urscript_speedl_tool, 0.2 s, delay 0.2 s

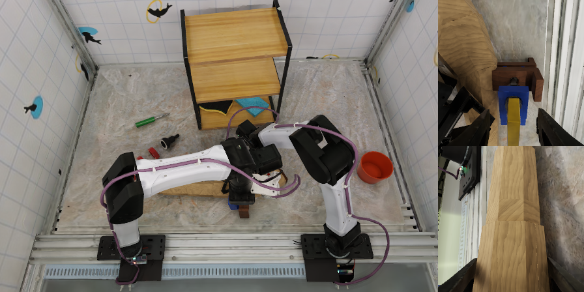R -13 911 363, -68 50 -53, 6 77 64, 56. L 38 825 301, 8 100 1, -4 2 -100, 39. Camera 951, -3 87 49, 100 4 0

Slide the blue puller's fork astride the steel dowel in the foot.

speedl(in_tool([0.000, 0.000, 0.000, 0.01, -0.01, 0.01]), a=5) # right
rq_move(108) # right
speedl(in_tool([0.000, 0.000, 0.000, 0.00, 0.00, 0.00]), a=5) # left
rq_move(147) # left
